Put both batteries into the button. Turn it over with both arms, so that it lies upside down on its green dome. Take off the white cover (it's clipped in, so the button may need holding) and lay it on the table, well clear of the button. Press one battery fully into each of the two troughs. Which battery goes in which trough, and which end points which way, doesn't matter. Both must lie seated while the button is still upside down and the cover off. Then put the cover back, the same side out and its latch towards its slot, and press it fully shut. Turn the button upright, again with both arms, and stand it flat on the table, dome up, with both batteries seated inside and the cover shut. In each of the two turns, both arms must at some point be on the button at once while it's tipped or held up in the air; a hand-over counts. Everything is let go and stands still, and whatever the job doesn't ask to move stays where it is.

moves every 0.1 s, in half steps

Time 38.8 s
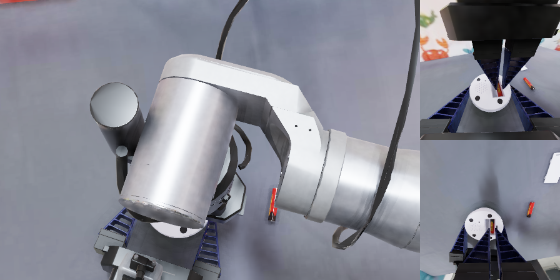C580 R495677261499600495598500480014e555598247 L490679265530524592595499470088e450629144

hold
hold
hold
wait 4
R500500498500500500492
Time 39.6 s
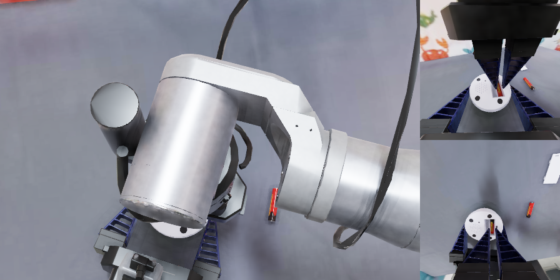C580 R495677262499600495598500480012e555598247 L490679265530524592595499470088e450629144

R500500498500500500492
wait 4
R500502500
R500504500
R500504500
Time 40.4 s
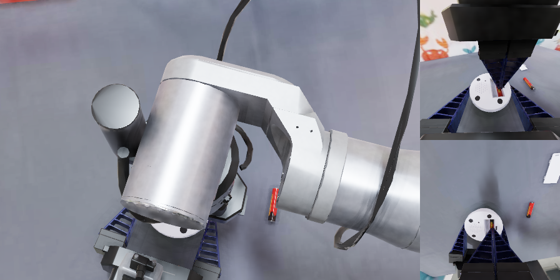C580 R495678262499600495598500479003e555598247 L490679265530524592595499470088e450629144

R498504500
hold
hold
R500490500
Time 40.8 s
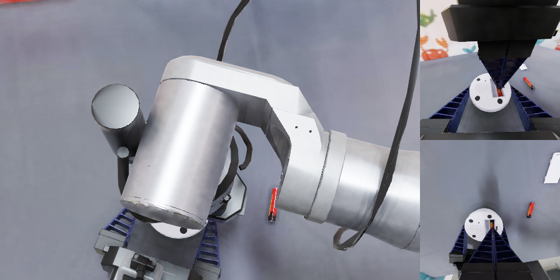C580 R495678261499600495598500479003e555598247 L490680265530524592595499470088e450629144

R500478500
R498480501
R495490503
R498496500
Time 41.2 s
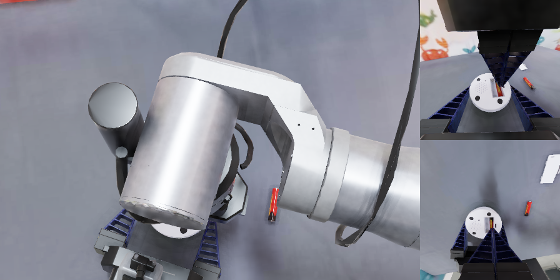C580 R495676261499600495598500480003e556597247 L490680265530524592595499470088e450629144

R498496500
R498496501
hold
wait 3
R529488501500498500519
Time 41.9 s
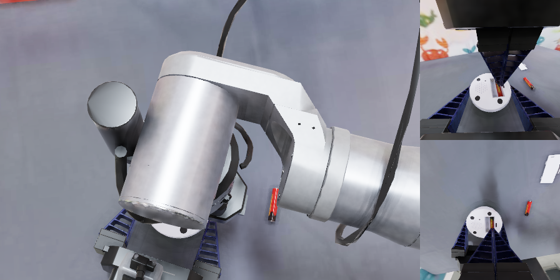C580 R496675261499600495598500480007e557597247 L490679265530524592595499470088e450629144

R555478503502496500519
R553480503502498499510
R552492497502498500500
R560500499502496500500
